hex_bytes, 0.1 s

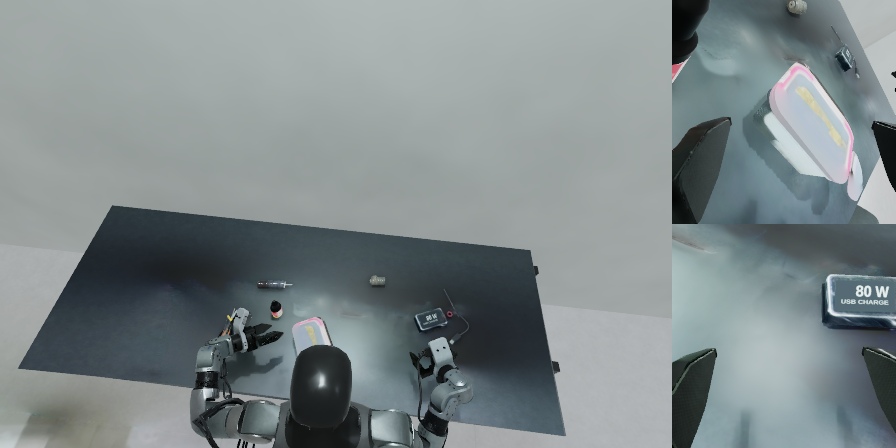R 288 1109 318, -28 62 74, 94 2 34, 82. L -160 1111 373, 84 32 43, 52 -70 -50, 81. Camera 1217, 2 82 57, 100 -2 0

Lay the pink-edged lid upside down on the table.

8008008008008008000007AA8458127AA7CD739001
